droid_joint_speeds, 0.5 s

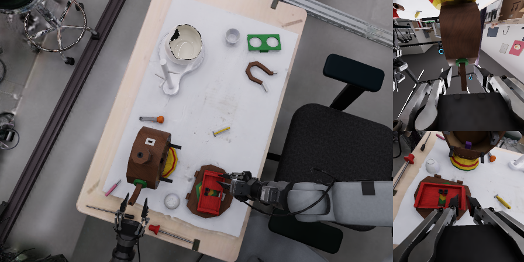R joints 16 -17 -98 136 54 -10 13, 316 -263 73, 64 26 -72, 49 -86 13, 21. L joints 51 -66 3 -83 144 22 -43, 483 -61 156, 38 -88 28, 92 40 1, 52. Camera 399 -233 1037, 8 -11 -99, -78 -62 1

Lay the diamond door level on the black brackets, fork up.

[0.01, -0.05, 0.06, -0.02, 0.11, -0.09, -0.12, 0.78, 0.02, -0.03, -0.05, 0.00, 0.03, -0.02, -0.03, 0.48]
